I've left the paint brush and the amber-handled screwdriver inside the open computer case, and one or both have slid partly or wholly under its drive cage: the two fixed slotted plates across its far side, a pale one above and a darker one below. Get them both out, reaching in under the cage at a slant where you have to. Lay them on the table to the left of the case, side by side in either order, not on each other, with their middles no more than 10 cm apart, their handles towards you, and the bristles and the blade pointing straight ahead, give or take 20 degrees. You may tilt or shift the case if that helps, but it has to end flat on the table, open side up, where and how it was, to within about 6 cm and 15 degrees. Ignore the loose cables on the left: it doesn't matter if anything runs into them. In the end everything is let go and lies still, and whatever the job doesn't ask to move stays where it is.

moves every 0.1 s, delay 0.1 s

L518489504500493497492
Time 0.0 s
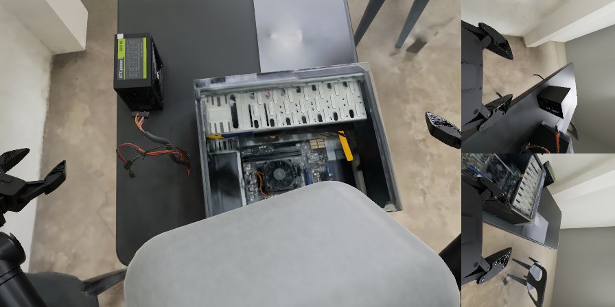C576 R604663320462556573589502545092e577657216 L385700301524561576595500470093e432655190

L536477507500485493492
L550468511502483491484e537501488
L551467511502483492487e519495478
L546474506501488494481
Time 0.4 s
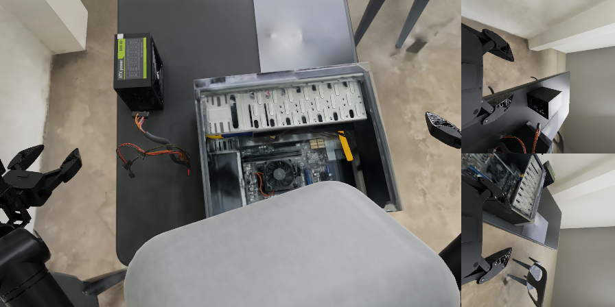C576 R604663320462556573589502545092e577657216 L400690304510558580599489496079e441656187

L541478504501492495486
L535481504500492495491
L523486503500495497500
L523487503501496497488
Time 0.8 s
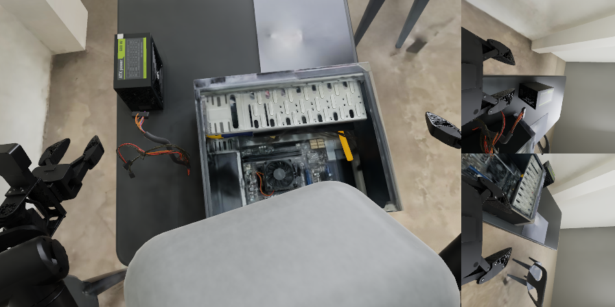C576 R604663320462556573589502545092e577657216 L414683306505557582598483506066e443654182

L528487502500495497489e498497494
L535483502500495496491
L523488501500497498500
L524490501500499498487
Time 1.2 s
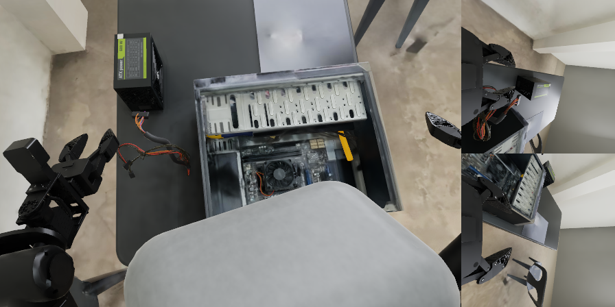C576 R604663320462556573589502545092e577657216 L424678307502557582597478513055e444654181

L530489501499499498487e498500500
L536486502499499497490
L523491501
L526492501500504499485e495500500
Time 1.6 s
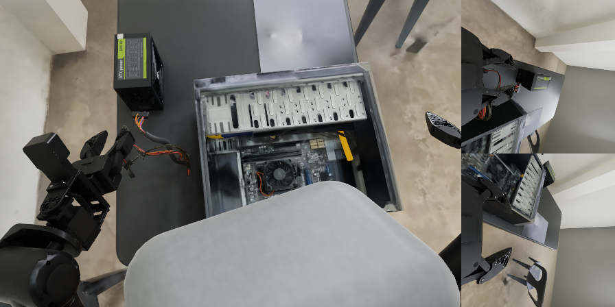C576 R604663320462556573589502545092e577657216 L435674307502558581596475516043e444654181

L532493499500506500485e491500501
L537492498500508500489
L527495498499506500500
L526496498499509501486
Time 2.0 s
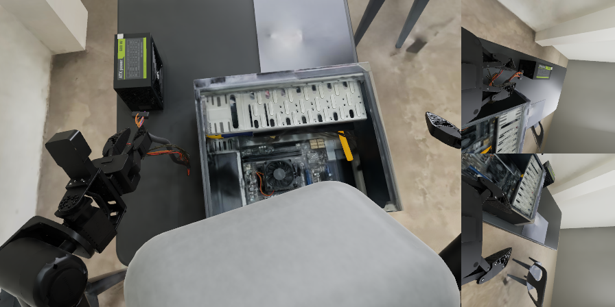C576 R604663320462556573589502545092e577657216 L447672306509559580597476508029e441654182

L533498497500513502487e471499505
L530498497500512502490e465498504
L528505493498514504489
L531505494498518505491
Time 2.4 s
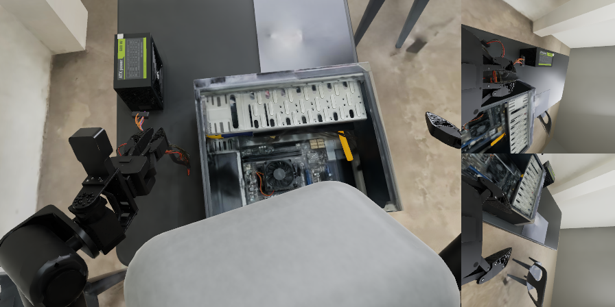C576 R604663320462556573589502545092e577657216 L459671305520561577597479491014e433654186

L536502494498516503487
L536498496498512502492e489504525
L531496498499508501500e490503522
L528499500498505501500
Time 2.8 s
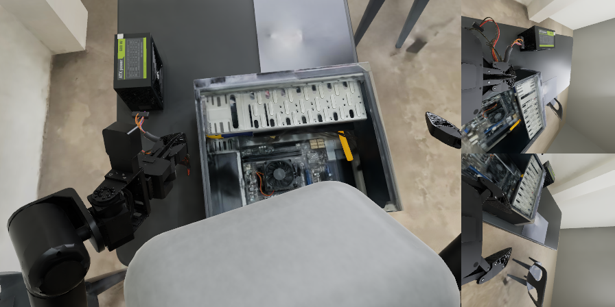C576 R604663320462556573589502545092e577657216 L472671303532563571595482474000e431656194

L534499498496503500500
L540496499496502499500
L528495502498501499500e509504520
L525507499496502500500e503502515
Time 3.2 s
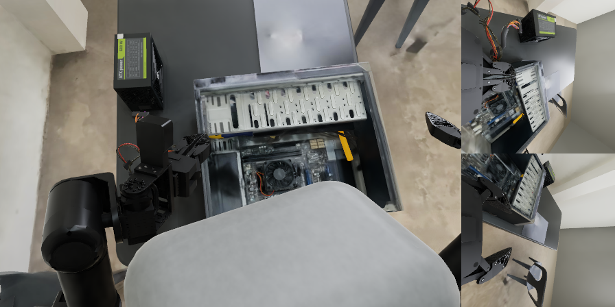C576 R604663320462556573589502545092e577657216 L485670302533567567594480473000e440659202

L527518497493501503500
L535519495492501502500
L527510497495501500500e502501511
L519517497496499502500e488500505
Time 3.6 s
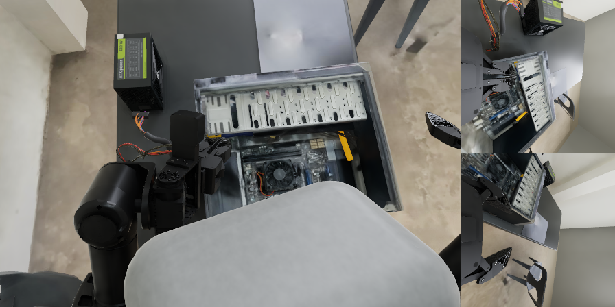C576 R604663320462556573589502545092e577657216 L495676301532573561595480475000e445659207

L514530497496497507500
L521534493495498507500
L517521493497499504500e495500504
L509522500499496506500e488500506
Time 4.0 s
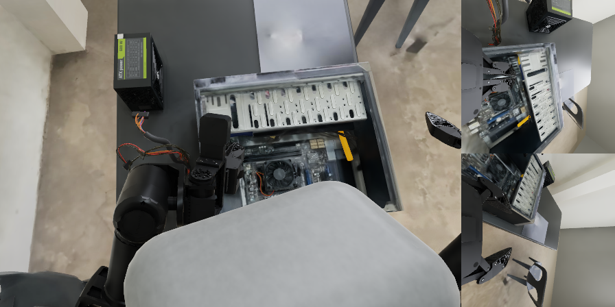C576 R604663320462556573589502545092e577657216 L501686300523578558597487480000e444659208

L500527507502493510500
L504527505501494509500
L505515500500498505500
L500511502500498504500e493500509
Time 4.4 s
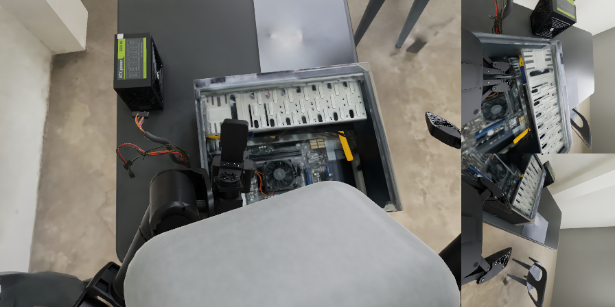C576 R604663320462556573589502545092e577657216 L501695302509579561599498488000e442659209

L493511506501496505500e490499510
L492513505501497505500
L495510504501498504500
L496508503500498503500
